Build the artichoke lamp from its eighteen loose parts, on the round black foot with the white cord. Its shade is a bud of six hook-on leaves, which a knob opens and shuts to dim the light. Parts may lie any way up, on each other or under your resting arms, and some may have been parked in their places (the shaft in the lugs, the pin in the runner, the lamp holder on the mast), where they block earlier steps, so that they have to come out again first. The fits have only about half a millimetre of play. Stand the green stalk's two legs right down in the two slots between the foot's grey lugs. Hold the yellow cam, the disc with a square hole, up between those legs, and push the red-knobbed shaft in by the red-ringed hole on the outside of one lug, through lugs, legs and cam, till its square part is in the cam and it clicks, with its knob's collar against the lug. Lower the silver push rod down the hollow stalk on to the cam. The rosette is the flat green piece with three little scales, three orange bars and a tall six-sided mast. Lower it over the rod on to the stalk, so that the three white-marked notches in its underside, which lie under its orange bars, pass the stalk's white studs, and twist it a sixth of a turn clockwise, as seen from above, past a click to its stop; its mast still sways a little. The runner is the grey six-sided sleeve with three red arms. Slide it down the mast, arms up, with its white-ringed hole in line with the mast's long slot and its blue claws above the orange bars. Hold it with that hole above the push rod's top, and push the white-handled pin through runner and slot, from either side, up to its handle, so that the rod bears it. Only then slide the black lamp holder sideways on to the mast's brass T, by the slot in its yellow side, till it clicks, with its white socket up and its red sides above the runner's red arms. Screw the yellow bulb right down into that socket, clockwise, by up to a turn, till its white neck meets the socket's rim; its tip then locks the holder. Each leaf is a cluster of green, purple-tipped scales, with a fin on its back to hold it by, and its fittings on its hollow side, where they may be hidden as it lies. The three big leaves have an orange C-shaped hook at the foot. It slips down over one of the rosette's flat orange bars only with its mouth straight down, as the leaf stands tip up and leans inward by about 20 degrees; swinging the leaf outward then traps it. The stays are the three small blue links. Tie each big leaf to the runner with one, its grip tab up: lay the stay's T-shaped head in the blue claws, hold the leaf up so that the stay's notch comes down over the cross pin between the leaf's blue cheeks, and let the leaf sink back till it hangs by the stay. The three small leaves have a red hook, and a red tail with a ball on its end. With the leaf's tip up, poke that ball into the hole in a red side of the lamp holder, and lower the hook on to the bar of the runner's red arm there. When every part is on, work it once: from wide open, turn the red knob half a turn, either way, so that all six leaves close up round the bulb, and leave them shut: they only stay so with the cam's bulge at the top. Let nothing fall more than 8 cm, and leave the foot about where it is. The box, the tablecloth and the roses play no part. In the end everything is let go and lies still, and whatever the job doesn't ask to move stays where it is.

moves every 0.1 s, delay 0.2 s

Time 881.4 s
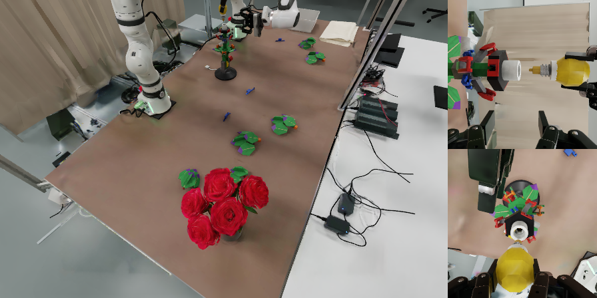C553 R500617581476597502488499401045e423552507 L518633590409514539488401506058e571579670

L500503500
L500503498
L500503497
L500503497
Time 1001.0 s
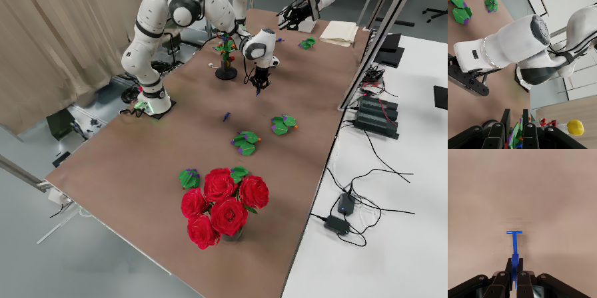C553 R554710515496600494588501452009e462576492 L581632559414534461456413523018e605599701

R507515502502501498491
R507516502
R508516503
R509517503
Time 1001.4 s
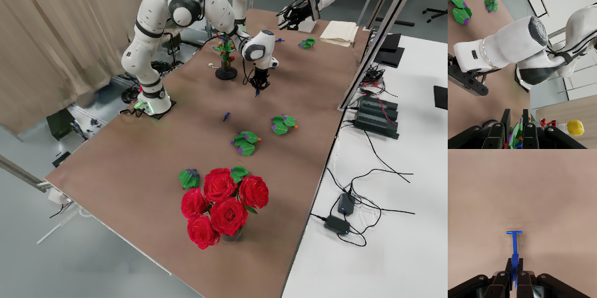C553 R553711515496600495587501451009e462576492 L581632559414534461456413523018e605599701

R509518504
R509516504
R509514504
R509512503
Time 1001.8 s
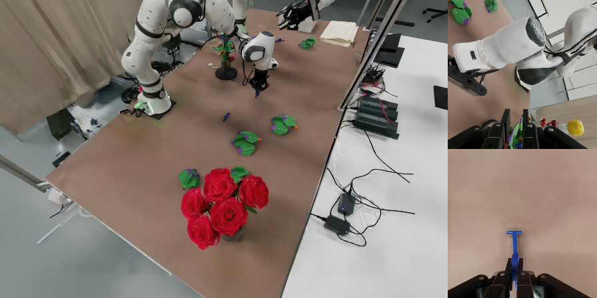C553 R553713515496600495587501451009e462577491 L581632559414534461456413523018e605599701

R510511503
R509510503
R508509503
R508507502
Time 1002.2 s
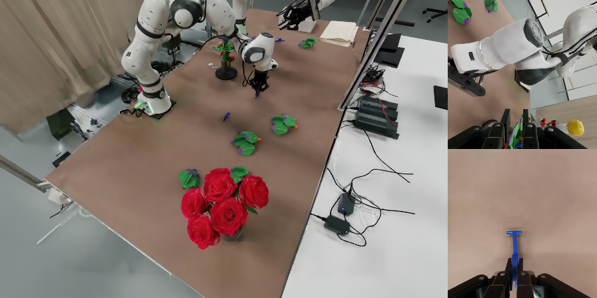C553 R554714515497600495587501451009e463577491 L581632559414534461456413523018e605599701

R508507502
R508507502
R508507502
R508507502
R508506502
R507504502
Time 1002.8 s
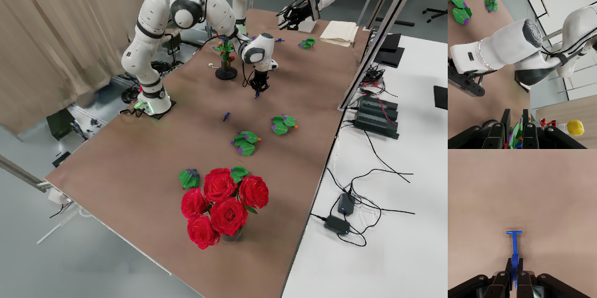C553 R554715515497600496587500451009e463578491 L581632559414534461456413523018e605599701

R505502501
R503500501
R502500501
R502500501
